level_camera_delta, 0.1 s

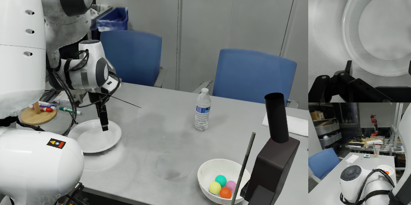R -202 673 907, 4 100 1, -30 0 96, 89. Camera 780, 0 53 85, 100 0 0

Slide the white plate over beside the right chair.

R465514530499510504500
